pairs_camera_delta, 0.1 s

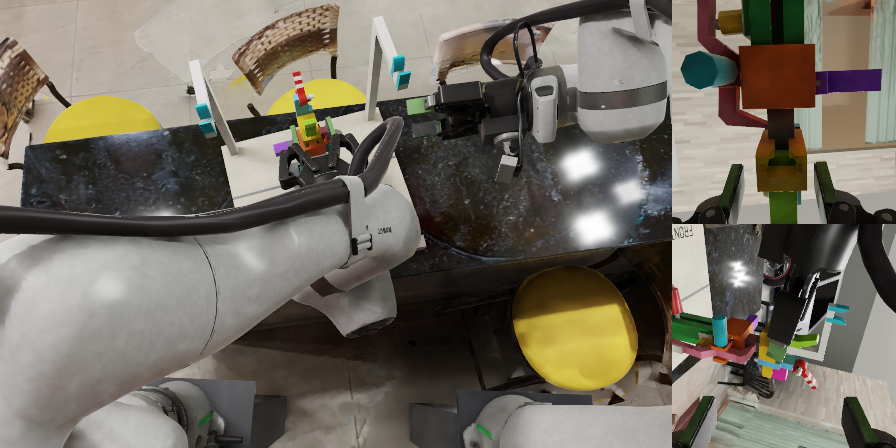R 114 -160 733, -97 12 22, -24 -17 -95, 83. L -39 -153 769, -24 -84 49, -97 24 -6, 48. Camera 917, -1 -32 -95

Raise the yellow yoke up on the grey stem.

R: position x=+0 y=+0 z=+0 rotation rx=-0.1 ry=+0.0 rz=+0.0 grip=-1 | L: position x=-3 y=-3 z=+9 rotation rx=-3.5 ry=+0.3 rz=-1.2 grip=+1
